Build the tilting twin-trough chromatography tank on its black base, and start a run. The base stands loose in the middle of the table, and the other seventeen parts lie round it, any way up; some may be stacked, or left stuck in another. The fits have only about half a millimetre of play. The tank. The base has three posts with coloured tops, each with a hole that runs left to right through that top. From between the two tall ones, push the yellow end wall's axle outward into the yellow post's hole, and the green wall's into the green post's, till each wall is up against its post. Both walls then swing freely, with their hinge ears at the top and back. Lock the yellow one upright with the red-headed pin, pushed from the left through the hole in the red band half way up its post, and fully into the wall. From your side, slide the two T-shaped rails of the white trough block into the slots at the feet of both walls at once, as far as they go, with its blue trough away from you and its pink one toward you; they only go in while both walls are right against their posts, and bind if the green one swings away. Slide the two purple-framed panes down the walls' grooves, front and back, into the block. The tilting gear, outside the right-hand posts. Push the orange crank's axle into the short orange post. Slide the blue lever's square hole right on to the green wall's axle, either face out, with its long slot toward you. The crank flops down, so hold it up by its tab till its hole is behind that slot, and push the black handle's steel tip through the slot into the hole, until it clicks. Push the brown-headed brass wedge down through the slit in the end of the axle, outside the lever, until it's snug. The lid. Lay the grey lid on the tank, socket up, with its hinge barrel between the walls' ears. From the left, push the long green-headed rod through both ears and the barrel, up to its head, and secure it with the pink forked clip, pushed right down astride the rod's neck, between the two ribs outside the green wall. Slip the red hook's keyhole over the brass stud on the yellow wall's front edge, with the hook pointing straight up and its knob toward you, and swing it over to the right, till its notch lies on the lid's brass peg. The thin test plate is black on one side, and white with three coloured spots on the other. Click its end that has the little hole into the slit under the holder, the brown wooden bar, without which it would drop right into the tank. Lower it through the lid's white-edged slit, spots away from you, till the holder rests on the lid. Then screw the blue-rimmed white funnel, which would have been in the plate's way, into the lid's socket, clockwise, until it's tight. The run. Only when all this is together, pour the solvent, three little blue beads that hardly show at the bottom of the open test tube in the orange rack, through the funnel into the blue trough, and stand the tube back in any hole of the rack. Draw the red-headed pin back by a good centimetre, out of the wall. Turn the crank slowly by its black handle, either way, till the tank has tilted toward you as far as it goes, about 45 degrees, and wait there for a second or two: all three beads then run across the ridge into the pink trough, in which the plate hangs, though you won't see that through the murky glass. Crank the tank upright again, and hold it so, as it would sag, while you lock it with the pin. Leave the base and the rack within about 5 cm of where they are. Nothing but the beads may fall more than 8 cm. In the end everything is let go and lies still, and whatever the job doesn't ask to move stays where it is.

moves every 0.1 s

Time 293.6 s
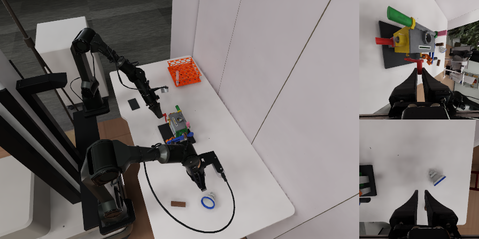C551 R524705341522597507533499406015 L479705418547571448527432432010

L503501501
L503501502
L504500502
L505500503
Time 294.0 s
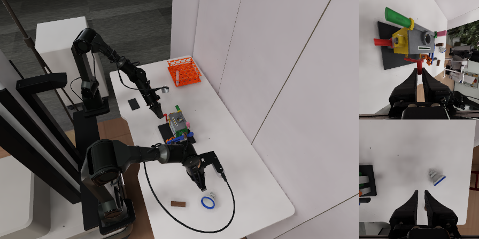C551 R524705341522597507533499406015 L480705418547571447527432432010

L504500503
L502501503
L502501503
L502501503
L502500503
L502500503
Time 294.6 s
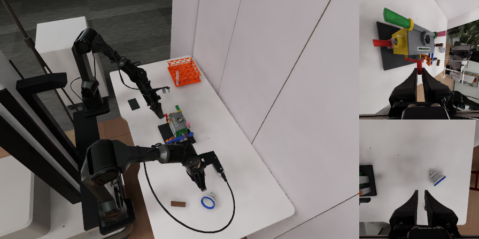C551 R524705341522597507533499406015 L480705417546571447527432432010

L501500503
L501500503
L501500503
L501500502
L501500502
L501501502
L501500502
L501500502
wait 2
L498500501502500499490
L495501500
L494501500502500500490
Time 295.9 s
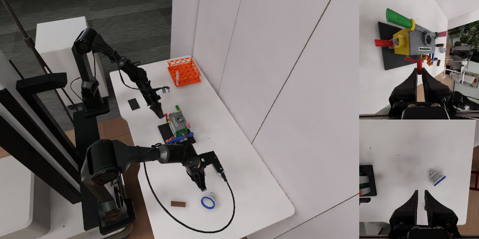C551 R524705341522597507533499406015 L480705418546571448527432432010

L495500499
L496498497
L496498497
L496498497
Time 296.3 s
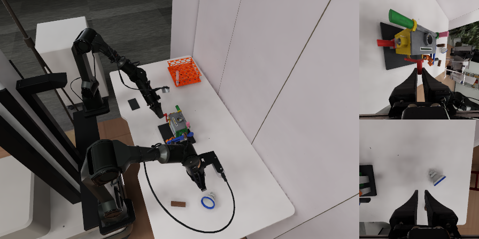C551 R524705341522597507533499406015 L480706419547572448528433431010

L496498497
L497498497
L498499497
L498499498
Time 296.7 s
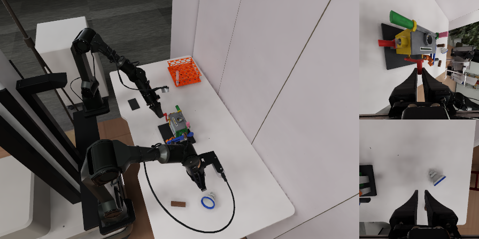C551 R524705341522597507533499406015 L480705419547572449528433431010

L499500498
L499500498
L499500498
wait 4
L500501499
hold
L501501500
hold
hold
L503500501
L505500501
L505500501
L504501501
L503501502
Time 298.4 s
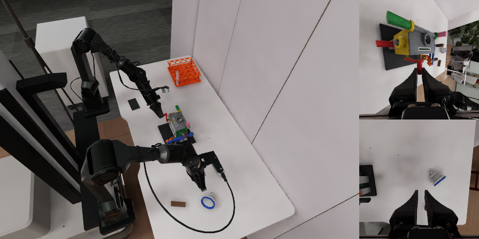C551 R524705341522597507533499406015 L480705418547572449527433431010

L502501502
L502501501
L502501501
L502501501
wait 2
